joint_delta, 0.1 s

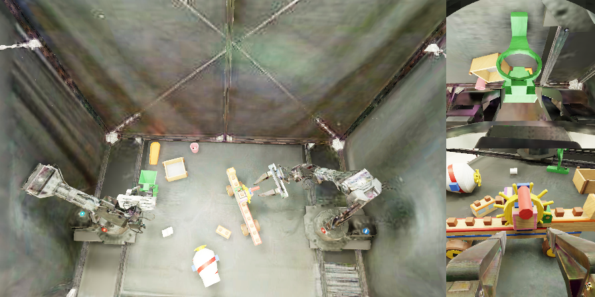R joints -61 5 54 -89 -74 30, 132 -150 130, -34 90 -26, 93 36 3, 44. L joints -21 -38 63 42 84 59, 113 339 147, 70 -2 -71, 3 100 0, 46. Camera -219 11 1244, 44 0 -90, 3 -100 2

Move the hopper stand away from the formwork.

R500500500500500500501 L522503512511476509501
